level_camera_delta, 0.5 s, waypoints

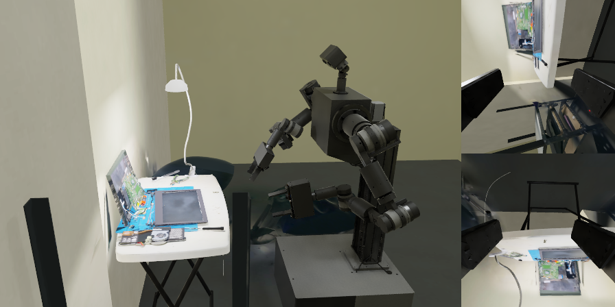R 104 790 1860, -51 86 -3, 7 0 -100, 86. L 180 780 1513, -98 21 -7, 21 98 2, 86. Base. Head 0 46. Camera 871, 0 34 94, 100 0 0

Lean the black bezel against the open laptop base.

R500500500500500500500 L500501500500500500500 B524501500 E500500
